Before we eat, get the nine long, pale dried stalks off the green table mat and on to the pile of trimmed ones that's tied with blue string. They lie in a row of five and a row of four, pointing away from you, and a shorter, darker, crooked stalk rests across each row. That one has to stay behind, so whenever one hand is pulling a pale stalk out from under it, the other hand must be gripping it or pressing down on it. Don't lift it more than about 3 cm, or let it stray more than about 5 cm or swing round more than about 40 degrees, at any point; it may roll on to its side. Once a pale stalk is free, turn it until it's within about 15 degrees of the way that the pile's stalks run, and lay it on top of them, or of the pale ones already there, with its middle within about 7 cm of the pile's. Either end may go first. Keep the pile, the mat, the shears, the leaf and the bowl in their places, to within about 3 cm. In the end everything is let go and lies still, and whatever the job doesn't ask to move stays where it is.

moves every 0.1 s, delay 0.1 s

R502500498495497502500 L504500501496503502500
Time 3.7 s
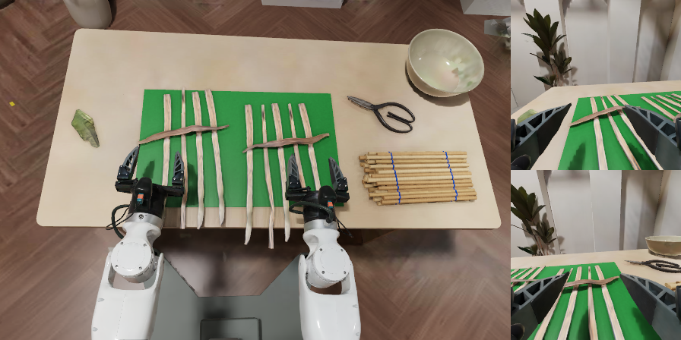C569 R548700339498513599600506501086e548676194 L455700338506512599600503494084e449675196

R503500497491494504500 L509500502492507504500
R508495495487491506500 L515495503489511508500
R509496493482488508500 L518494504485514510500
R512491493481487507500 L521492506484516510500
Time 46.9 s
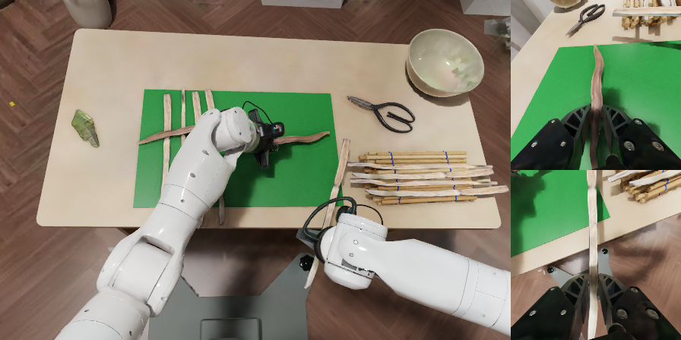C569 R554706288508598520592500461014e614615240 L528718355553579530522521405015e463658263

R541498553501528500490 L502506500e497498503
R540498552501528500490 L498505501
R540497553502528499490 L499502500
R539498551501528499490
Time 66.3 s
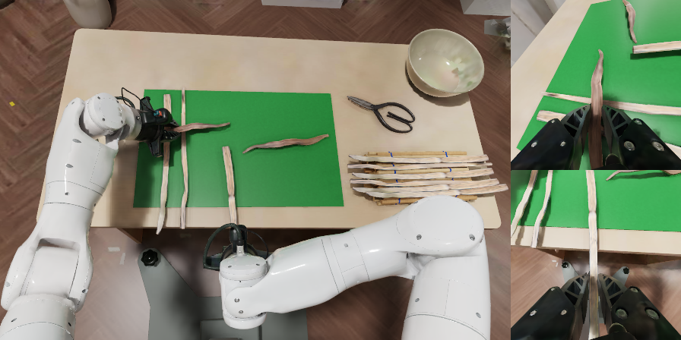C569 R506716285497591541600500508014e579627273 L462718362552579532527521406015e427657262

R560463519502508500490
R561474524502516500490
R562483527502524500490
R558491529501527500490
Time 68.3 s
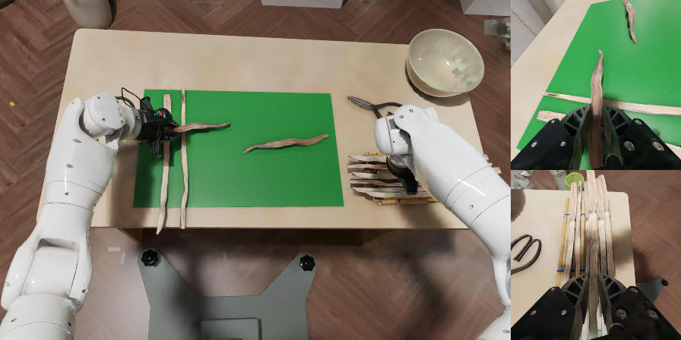C569 R607705328542591502505500400014e603614258 L462718362552579532527521406015e427657262

R502519501
R499512499
R500504499
hold
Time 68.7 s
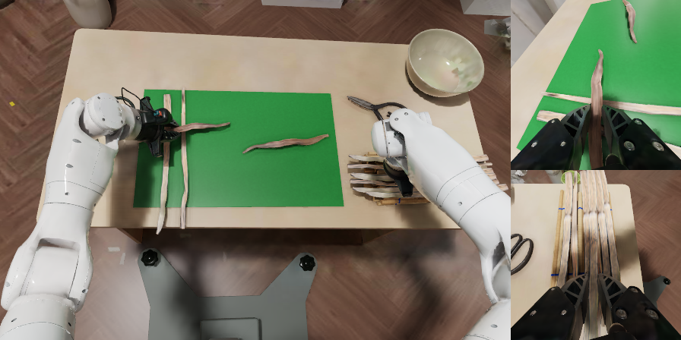C569 R608711328543590501503500400014e601617259 L462718362552579532527521406015e427657262

hold
hold
R500500501500501500514
R500500500500501500508
R500500500500500500505
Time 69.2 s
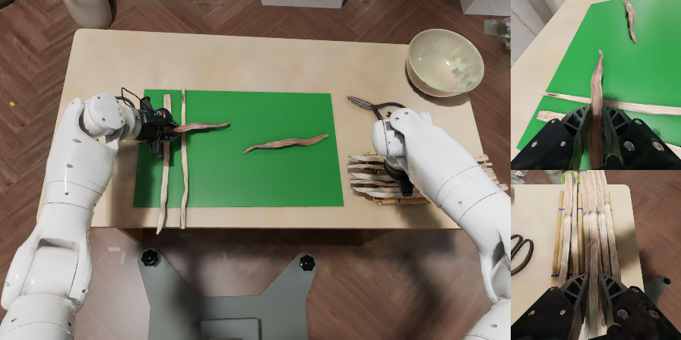C569 R608711329543590501502500400019e601617260 L462718362552579532527521406015e427657262

hold
hold
hold
hold
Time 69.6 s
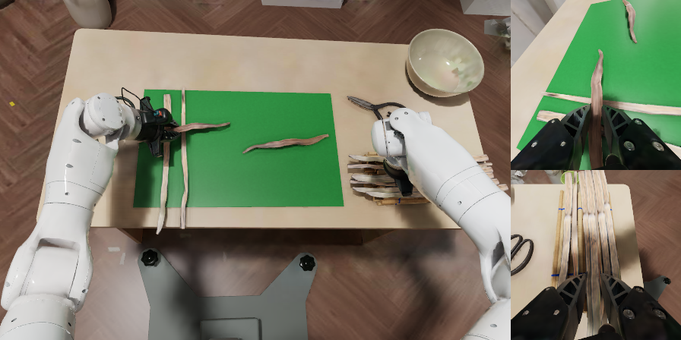C569 R608711329543590501502500400021e601617260 L462718362552579532527521406015e427657262

R499488500
R497476500500499500500
R482478502501493500500
R467487501501487501500
R447497498500481501500
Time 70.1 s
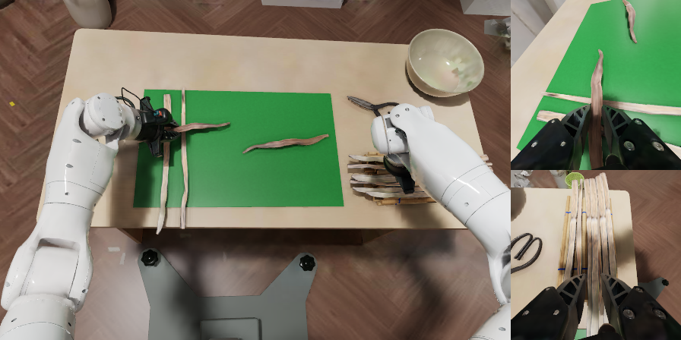C569 R603705329542591504509500400021e602614259 L462718362552579532527521406015e427657262

R438500498500477500500
R430503498500474500500
R429503499500474500500
R428503498500474500500
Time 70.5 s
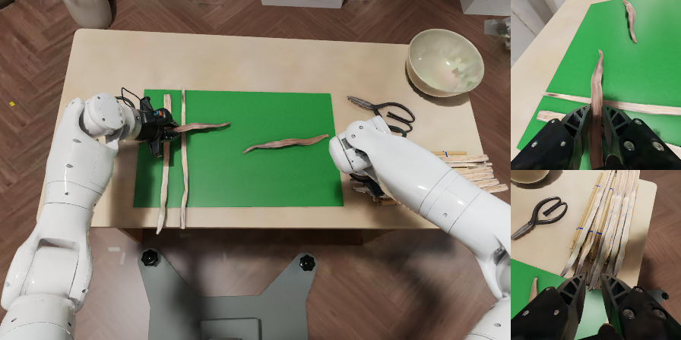C569 R579705329539591517539500408021e600614262 L462718362552579532527521406015e427657262

R428502498500474500500
R428503498500474500500
R428503498500474500500
R428503497500474500505
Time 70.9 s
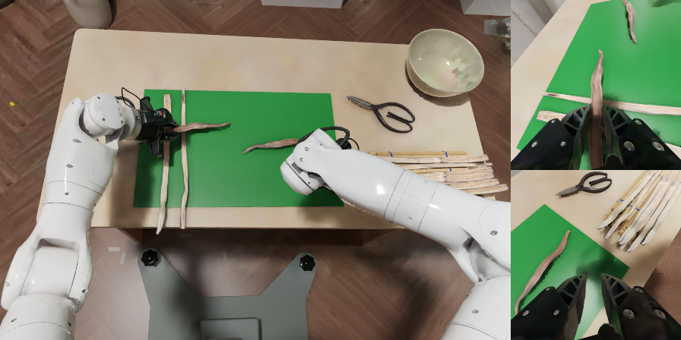C569 R552706329531590530569500428021e591615269 L462718362552579532527521406015e427657262

R428503496499474500505
R428504496499474500500
R428504497500474500500
R429504497500475500500
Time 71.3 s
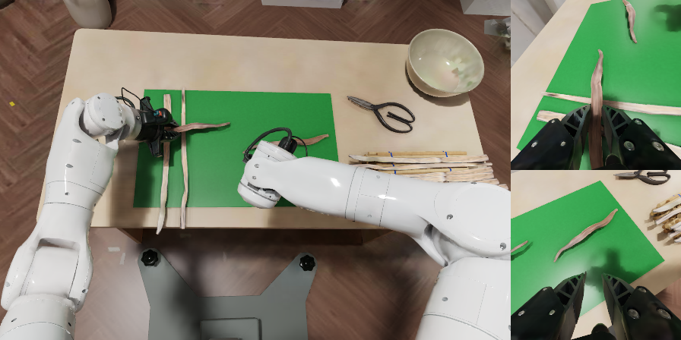C569 R524707329518591538590500457025e579616276 L462718362552579532527521406015e427657262

R429503497500475500500
R429503497500475500500
R429504496500475500500
R431509496501478500500
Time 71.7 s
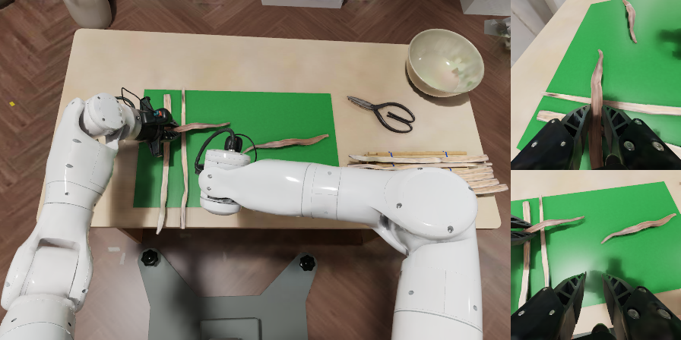C569 R496708329503591542600500492025e564618281 L462718362552579532527521406015e427657262

R433514496501482500500e454519500
R449518495500490500500e460523497
R461521494499496500500
R480513496
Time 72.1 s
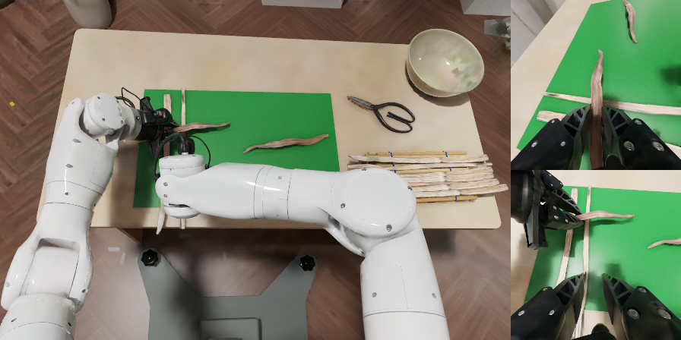C569 R473713329495590543599500512025e549623282 L462718362552579532527521406015e427657262

R492505497
hold
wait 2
R500510500
R500519500
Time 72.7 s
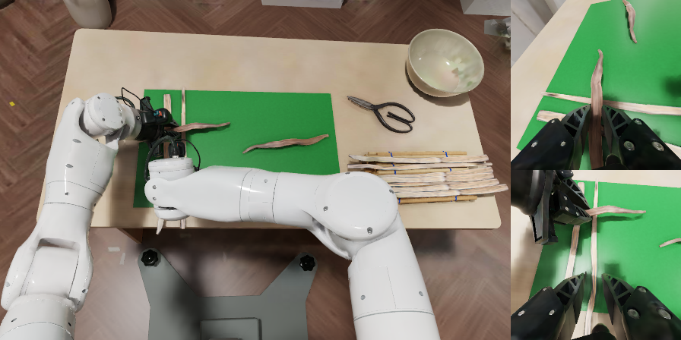C569 R470716329495590542599500513025e544625282 L462718362552579532527521406015e427657262

R500521499
R499517499
R499509499500501500474
R499503499500501500474
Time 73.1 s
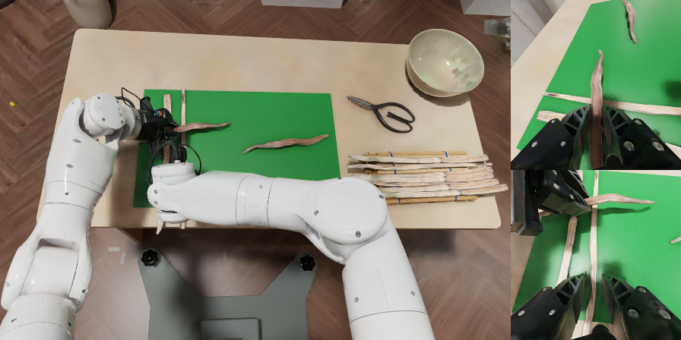C569 R470722329495590542599500513019e542628281 L462718362552579532527521406015e427657262

R499500500500500500487
R500500500500500501491
R500500500500500501491
R500500500500500500491
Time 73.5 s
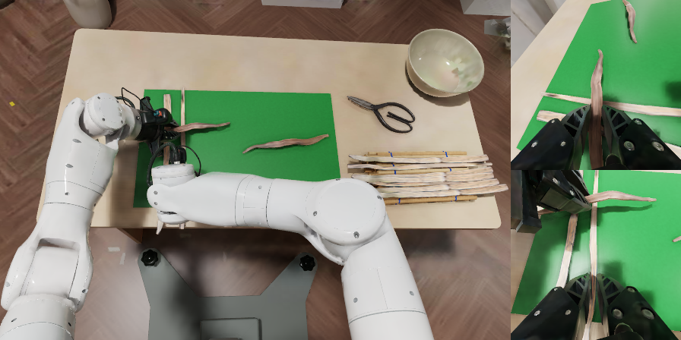C569 R470723328494590542599500513010e542629281 L462718362552579532527521406015e427657262

hold
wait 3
R502498484
R504496470
R512497457
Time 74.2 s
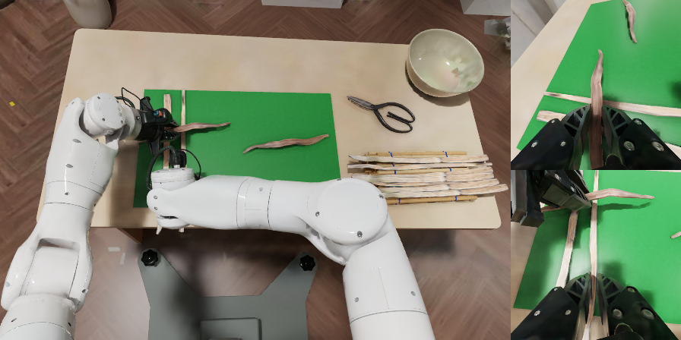C569 R470722325495590542599500513010e544629281 L462718362552579532527521406015e427657262

R519499452
R529501451e533507498
R535501454e536506496
R540502455
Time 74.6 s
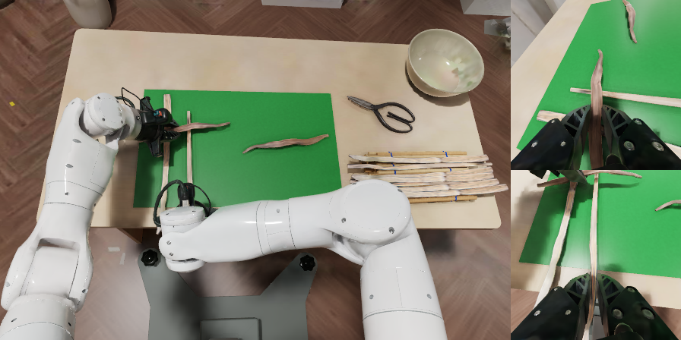C569 R477721306494590543599500513010e553629280 L462718362552579532527521406015e427657262

R541501457
R542499460
R543497462
R547484479
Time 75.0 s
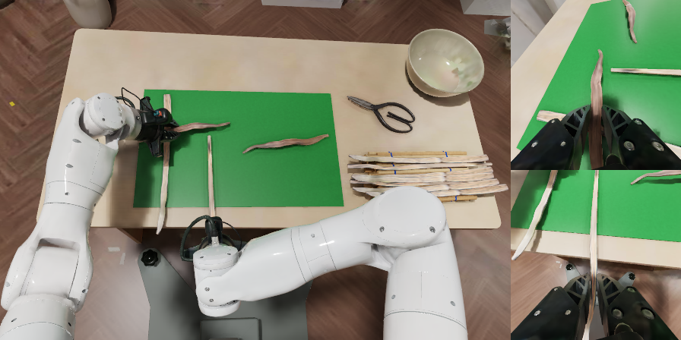C569 R492721289494590543599500513010e567629278 L462718362552579532527521406015e427657262

R551472494
R556463510501503500491e558458483
R560462513501505500491e561456473
R563468523501513500491
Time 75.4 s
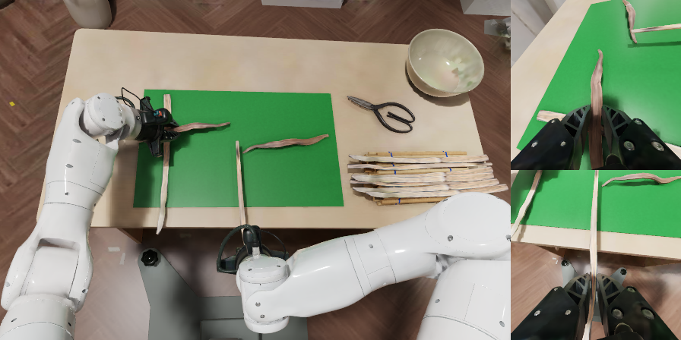C569 R512711285495591541599500513010e586619272 L462718362552579532527521406015e427657262

R565476529501520500491
R561486533501525500491
R557493534502528500491
R555497536502529500491
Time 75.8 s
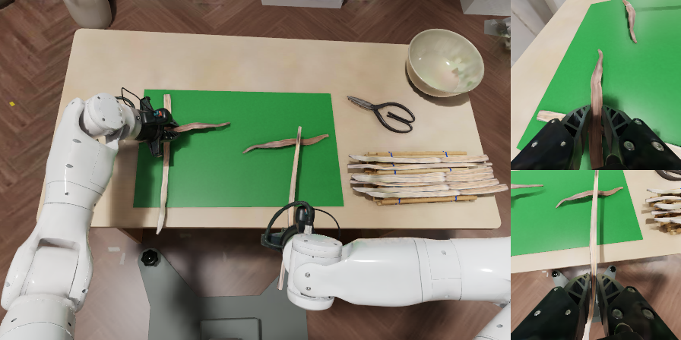C569 R536704294506591541599500485010e603610258 L462718362552579532527521406015e427657262

R555499534501529500491
R556498535501529500491
R556498534501529500491
R555498534501529500491
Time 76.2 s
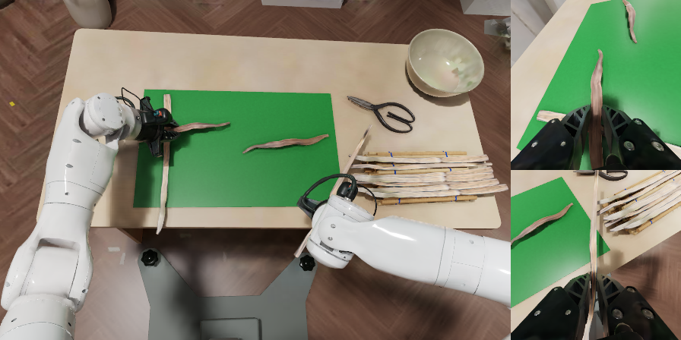C569 R558704306522591535585500448010e608609252 L462718362552579532527521406015e427657262

R555498534501529500491
R555499533501529499491
R555499533501529499491
R552499532500528500491
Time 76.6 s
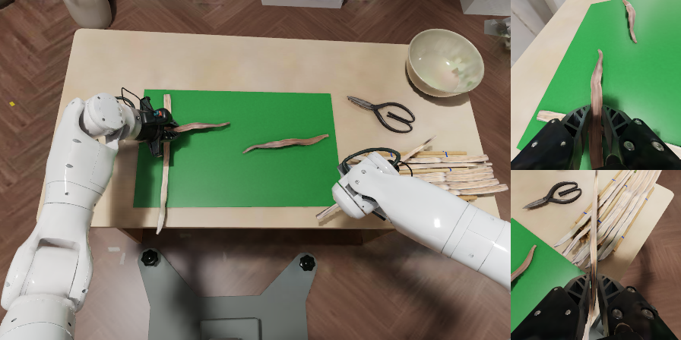C569 R580703318534591524558500418010e608609252 L462718362552579532527521406015e427657262

R552499532500528500491
R551500531501527499491
R548500530501526499491e484514518
R533508521500518500491e485517515
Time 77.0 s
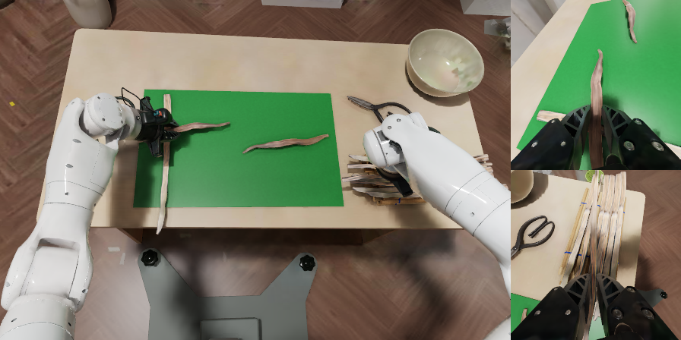C569 R601703330541591510522500403010e604611257 L462718362552579532527521406015e427657262

R519519512500511500491
R507523503499504500491
R501521501
R499512500
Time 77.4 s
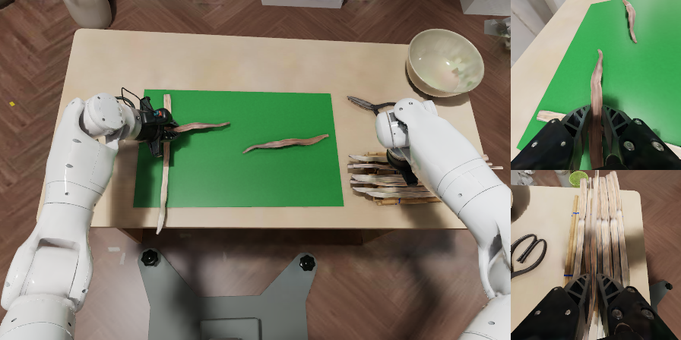C569 R609709334542591504509500400010e599616261 L462718362552579532527521406015e427657262

R500505499
hold
hold
R500500501500501500514
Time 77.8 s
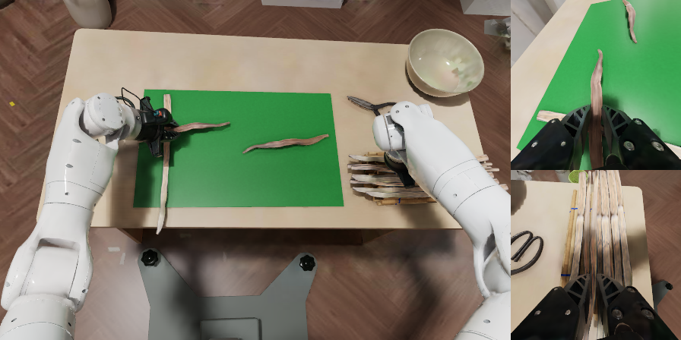C569 R609711334542591504509500400010e599618262 L462718362552579532527521406015e427657262

R500500501500500500508
R499500500500500500505
hold
hold
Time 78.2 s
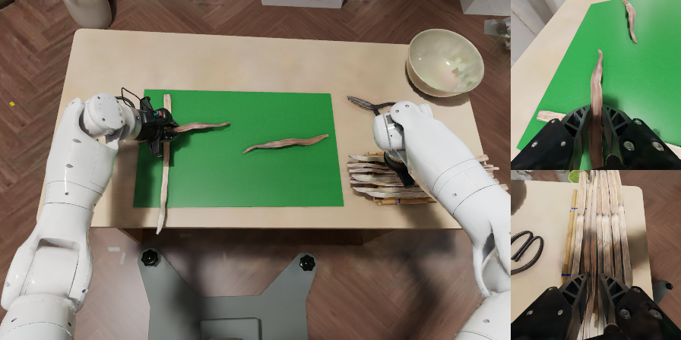C569 R608711334542591504509500400017e599618262 L462718362552579532527521406015e427657262

hold
hold
R499487500
R498475500
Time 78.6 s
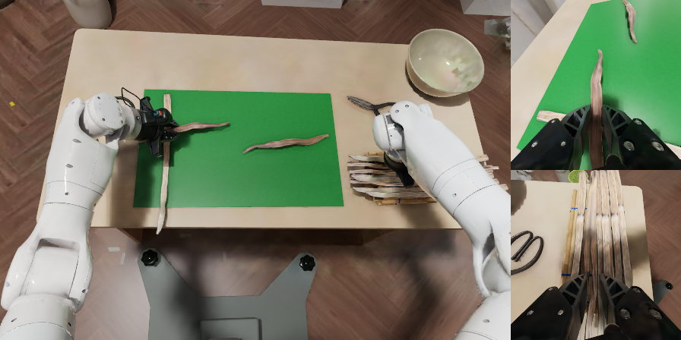C569 R608710334542591503509499400017e599617262 L462718362552579532527521406015e427657262

R482477501501494500500
R467487499501489500500
R448497495500484500500
R438501494500481500500
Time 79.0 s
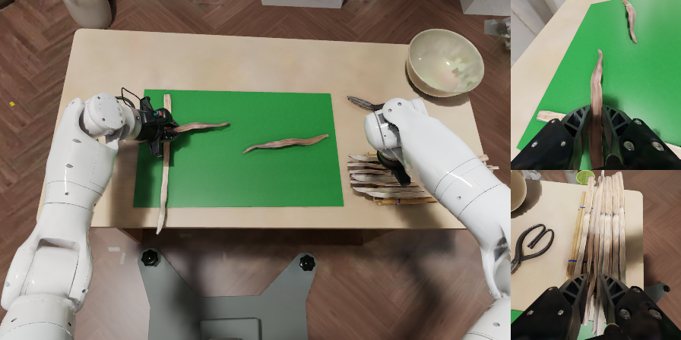C569 R599704333542590508519500402017e600614261 L462718362552579532527521406015e427657262

R430502493500479501504e492505507
R429502493500479501500e488505511
R429504492500479501500
R429504492500479500500
